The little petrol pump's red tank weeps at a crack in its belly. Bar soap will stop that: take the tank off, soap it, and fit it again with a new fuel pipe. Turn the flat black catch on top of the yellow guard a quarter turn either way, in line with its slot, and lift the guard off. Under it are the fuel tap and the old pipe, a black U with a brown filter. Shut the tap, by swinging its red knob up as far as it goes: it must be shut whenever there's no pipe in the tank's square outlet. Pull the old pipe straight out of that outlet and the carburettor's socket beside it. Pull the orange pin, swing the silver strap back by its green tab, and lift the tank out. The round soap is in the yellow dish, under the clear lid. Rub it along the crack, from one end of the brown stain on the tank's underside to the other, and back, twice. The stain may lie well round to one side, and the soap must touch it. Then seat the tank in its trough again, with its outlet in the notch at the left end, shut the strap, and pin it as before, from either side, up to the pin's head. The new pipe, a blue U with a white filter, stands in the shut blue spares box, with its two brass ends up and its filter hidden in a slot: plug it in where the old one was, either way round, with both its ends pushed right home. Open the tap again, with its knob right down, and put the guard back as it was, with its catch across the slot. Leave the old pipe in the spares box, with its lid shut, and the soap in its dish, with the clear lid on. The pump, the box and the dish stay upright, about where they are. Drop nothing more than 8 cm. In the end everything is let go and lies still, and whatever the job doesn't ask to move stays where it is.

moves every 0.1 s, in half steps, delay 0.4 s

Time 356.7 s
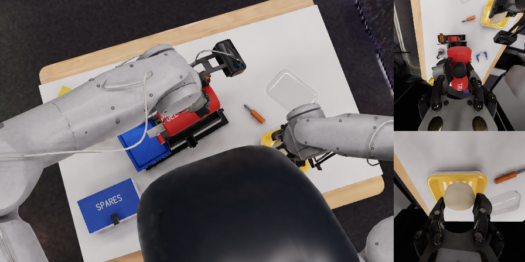C579 R555814300499600500466499594069e620708282 L501759319522597514551501414030e431662267

R509512498498500498514 L498558502
R509508498498500498510 L498560502
R509506496498500498508 L496556497
R509506496 L496546497
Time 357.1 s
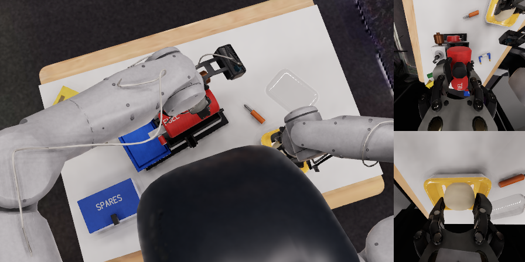C579 R555817300499600500466500594069e619710282 L501770320519598511551500414030e436669270

R508476500500502498500 L496528501
R509446504501506496500 L498518500
R506454509 L500510500
R509480530502518498500e507500493 L500506502500500500514
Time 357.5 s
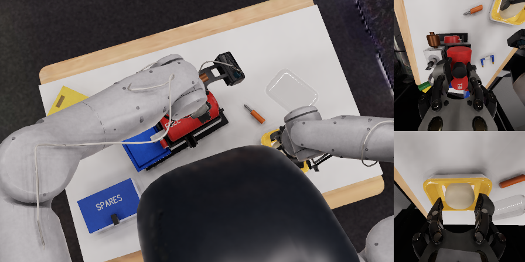C579 R555817300499600500466500594078e619710282 L501781320518598511551500414030e439675271

R516496546500534498500e501506496 L500502502500500500511
R520504557500542498539 L500500500500500500508
R518508556500540498539
R516506556501540496526 L498474500
